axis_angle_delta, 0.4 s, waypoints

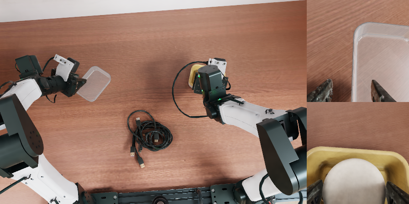R 409 -198 45, 72 -20 -66, -25 -97 1, 65. L 444 287 29, 49 -51 -71, -61 -78 14, 37. Camera 72 30 786, 32 -2 -95, -7 -100 0

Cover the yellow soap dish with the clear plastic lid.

right position: 0.1 0.1 0.0; gripper: 7.9
left position: -0.3 0.0 -0.2; rotation: -0.51 0.75 -0.42 0.7; gripper: 2.3
